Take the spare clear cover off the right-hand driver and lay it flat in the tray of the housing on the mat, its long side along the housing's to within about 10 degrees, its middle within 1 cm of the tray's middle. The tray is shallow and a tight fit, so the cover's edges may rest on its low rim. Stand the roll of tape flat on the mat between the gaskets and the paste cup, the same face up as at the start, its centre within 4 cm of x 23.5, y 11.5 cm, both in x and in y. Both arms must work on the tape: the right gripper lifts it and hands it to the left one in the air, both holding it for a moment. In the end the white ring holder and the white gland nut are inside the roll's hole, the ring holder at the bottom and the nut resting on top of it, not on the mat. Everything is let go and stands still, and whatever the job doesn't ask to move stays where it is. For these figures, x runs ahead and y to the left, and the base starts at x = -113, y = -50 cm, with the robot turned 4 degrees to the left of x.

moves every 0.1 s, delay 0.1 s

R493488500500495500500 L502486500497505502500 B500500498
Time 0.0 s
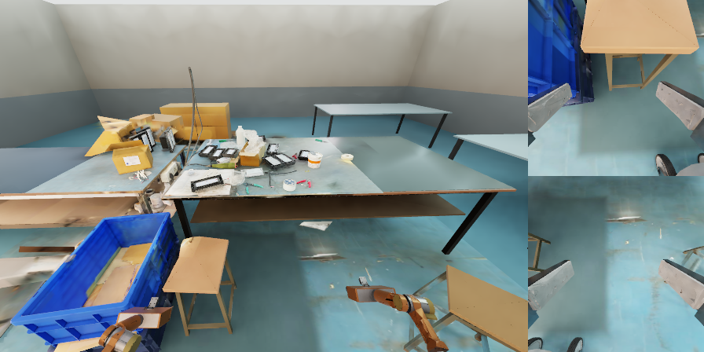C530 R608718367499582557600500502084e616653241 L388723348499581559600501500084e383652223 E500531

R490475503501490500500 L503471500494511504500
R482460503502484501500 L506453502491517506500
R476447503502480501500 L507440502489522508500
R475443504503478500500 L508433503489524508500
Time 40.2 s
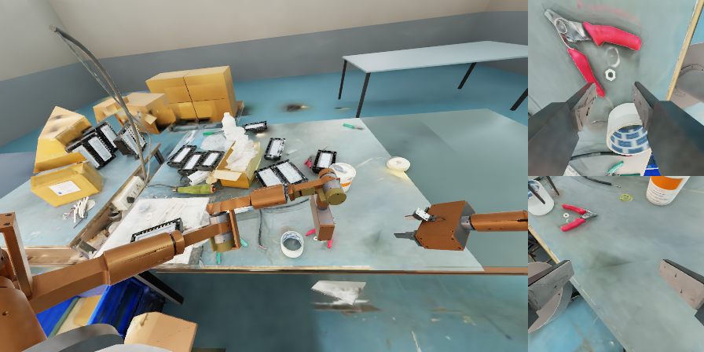C541 R603644335457577546573500568084e639639234 L536662344500600499487499401033e455606333 E519543

L500500501500516500500
L500500501500516499500e495492510
L500501501500516499500e495491511
L499500502501515500500
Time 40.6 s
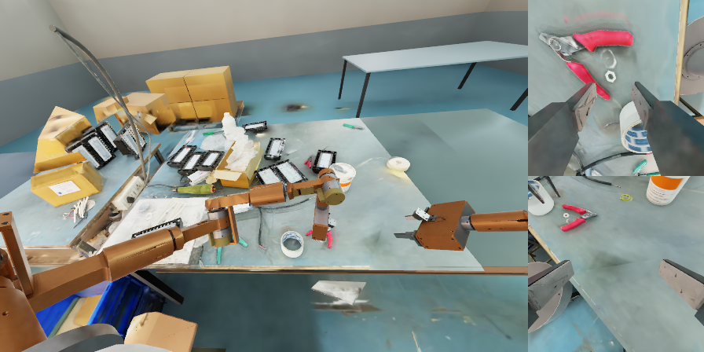C541 R603644335457577546573500568084e639639234 L537662344501600500463500407033e454604336 E519543

L499500502501515500500
L500501501500516500500
L500501501500516500500
L500500501500516500500
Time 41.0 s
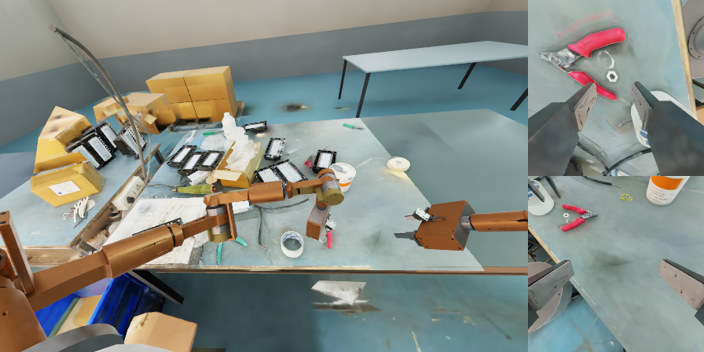C541 R603644335457577546573500568084e639639234 L537662344501600500443500418033e453602338 E519543

L500500501500515500500e498492507
L500500501500515500500e498491507
L499500502500516500500
L500500501500516500500
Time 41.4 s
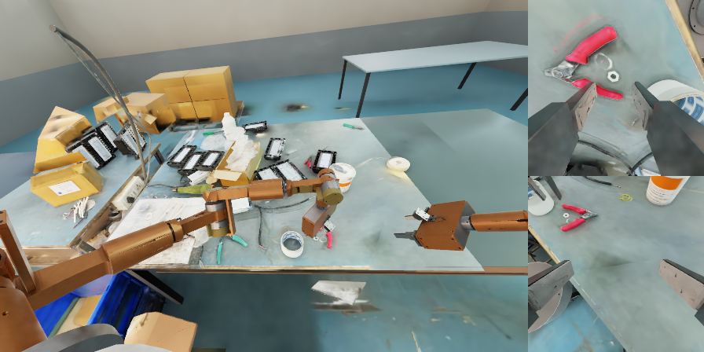C541 R603644335457577546573500568084e639639234 L537662345501600500423500436033e453600340 E519543

L500501501500516500500
L500501501500516500500
L499503501500514500500
L500506501500513500500
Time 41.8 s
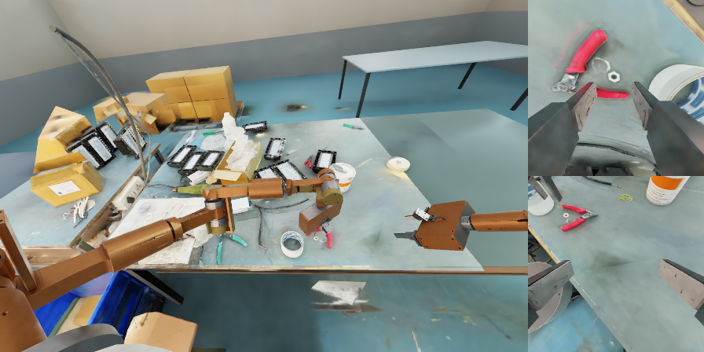C541 R603644335457577546573500568084e639639234 L537663345501600500411501454033e453599340 E519543

L500515501500508500500
L500523500
L499524499
L499522500
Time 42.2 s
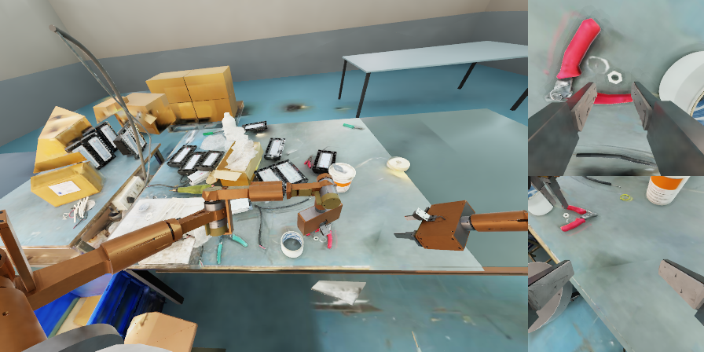C541 R603644335457577546573500568084e639639234 L536670346501600500408501460033e452601340 E519543

L500512500
L499502500e499497502
hold
hold
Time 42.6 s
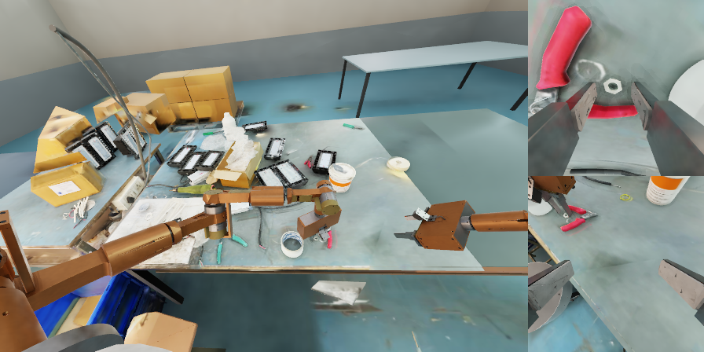C541 R603644335457577546573500568084e639639234 L537674345501600499408500461033e452602339 E519543

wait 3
L501501500
L501502500
L501502500
L500502500
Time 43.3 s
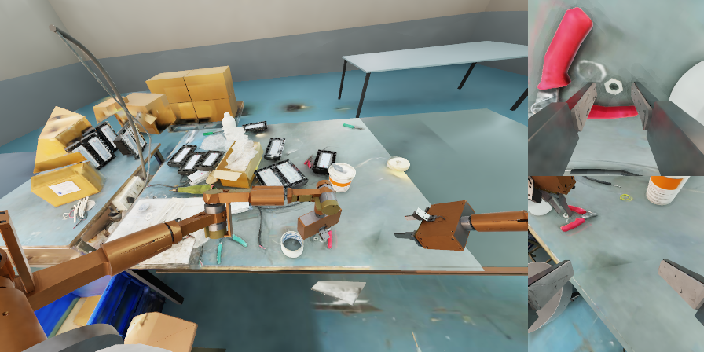C541 R603644335457577546573500568084e639639234 L537674346501600500408501460033e452602339 E519543

L500503500
L500503500
L499502500
L500502500e499496504
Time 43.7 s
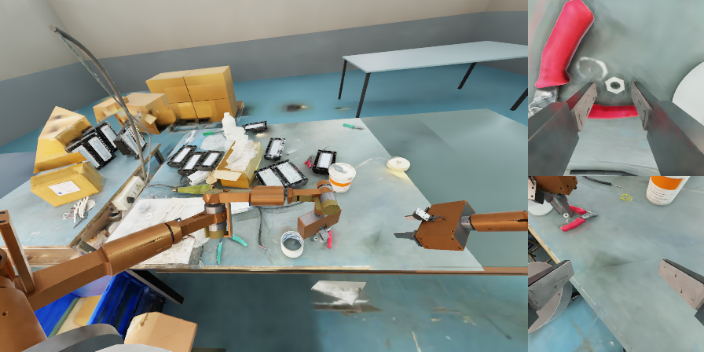C541 R603644335457577546573500568084e639639234 L537675346501600500408501460033e452601339 E519543

L500503500e499495504
L499502501
L499502501
L500503500
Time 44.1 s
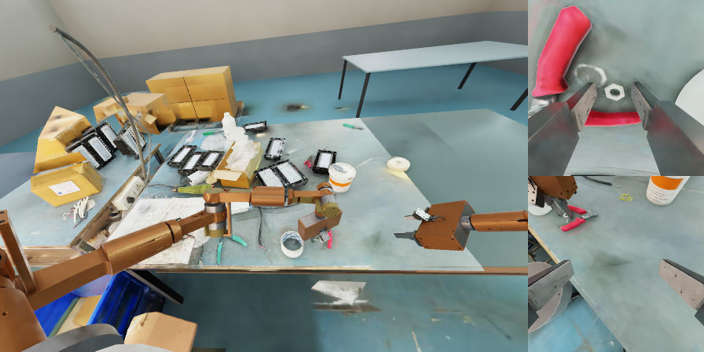C541 R603644335457577546573500568084e639639234 L537676345501600500408501461033e453601339 E519543

L500500500
L500500500
hold
hold
L500500500500500500477
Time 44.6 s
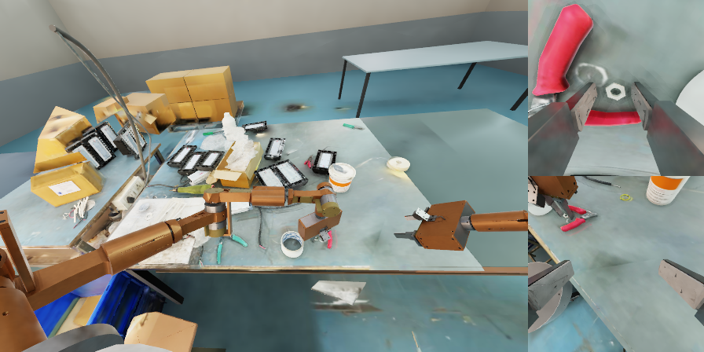C541 R603644335457577546573500568084e639639234 L537676345501600500408501460033e453601339 E519543

L500500500500500500477
L500500500500500500493
L500500500500500500493
L500500500500500500493
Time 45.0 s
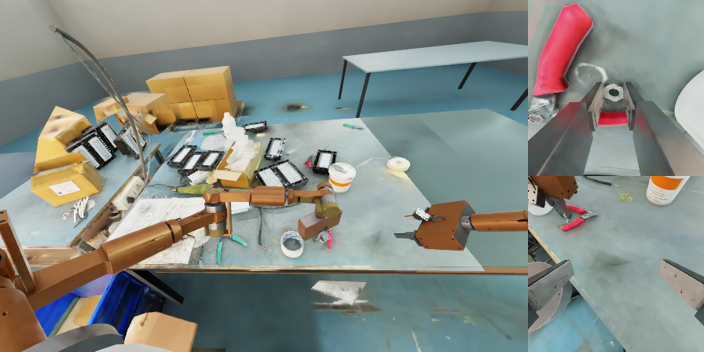C541 R603644335457577546573500568084e639639234 L537676345501600500408501460017e453601339 E519543

hold
L500486500
L500473500
L500460501
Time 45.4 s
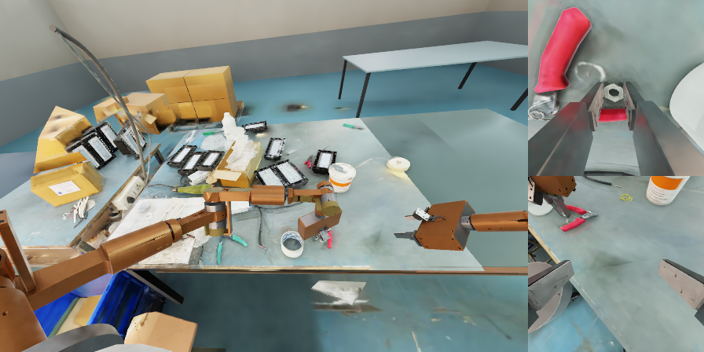C541 R603644335457577546573500568084e639639234 L537671345501600500408500461017e453598341 E519543

L500452501
L492452503500497500490
L484454504500493500490
L464468509500485500490
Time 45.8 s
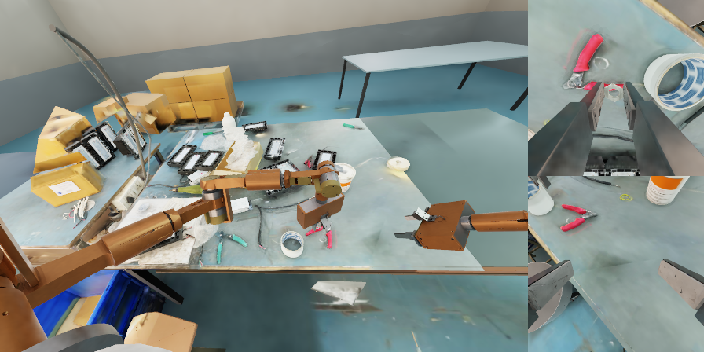C541 R603644335457577546573500568084e639639234 L533651346500600499410500456017e448593347 E519543

L447481513500478500490
L438492515500476500490
L435498516500475500490e443525508
L434500515500474500490e443526503
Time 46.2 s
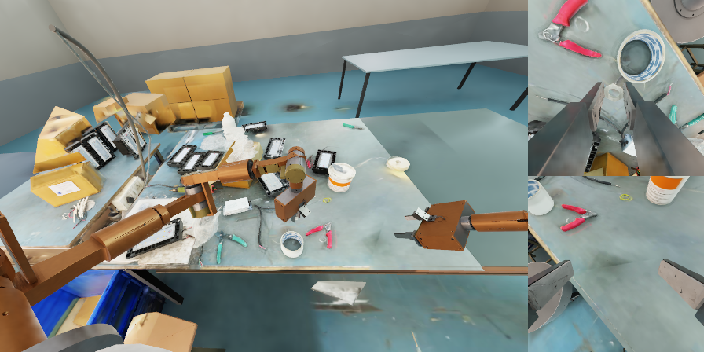C541 R603644335457577546573500568084e639639234 L505645352501600500436501423017e425598354 E519543

L435501514500474501490
L435500514500474501490
L435500514500474500490
L435500515500474500490
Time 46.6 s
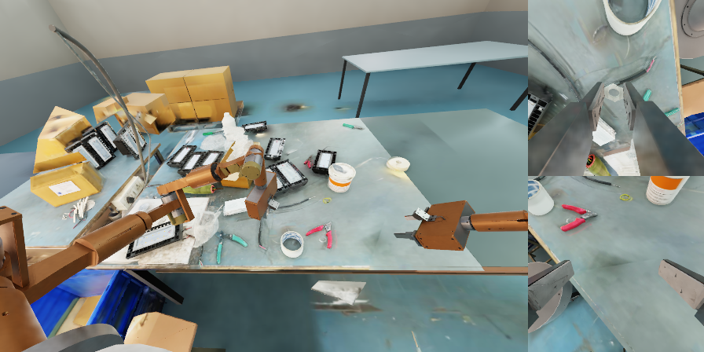C541 R603644335457577546573500568084e639639234 L481645357502600500466500406016e403605353 E519543

L434500514500474500490
L434499514500474500490e445512485
L435500514500474501490e447510482
R487500502500500500460 L435500513499474501490
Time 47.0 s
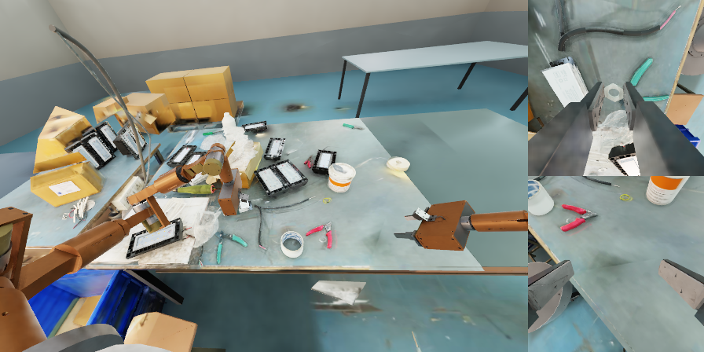C541 R603644335457577546573500568084e638640235 L453644364502600500506500400016e378608348 E519543

R474500504500500500460 L434499513499474500490
R460500505500499500470 L435500513500474500490
R451500506501499500485 L434500514500474501490
R448500507501500500495 L434499513500474501490e453497472
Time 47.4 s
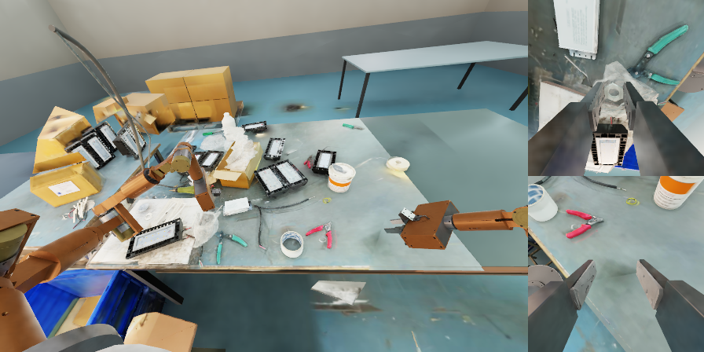C541 R586645337457577547574500568035e629641239 L422644371501600501549500413016e353607337 E519543

R448500507 L434499513500474500490e456496470
R447499507 L435500513500474500490
R447500507 L434500513500474501490
R447500506 L434500512499474501490
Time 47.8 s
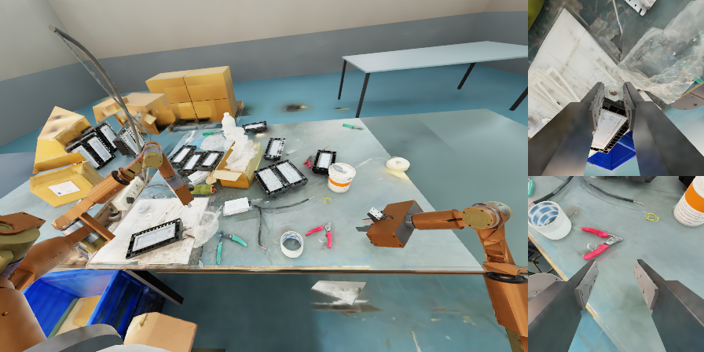C541 R566645340457577547574500567034e617643244 L397643376502600501575500434016e337604327 E519543

R447499506 L435500512499475500490
R447499507 L435501511500479500490
R448500507 L434503509500482501490
R447500506 L435507506500487501490
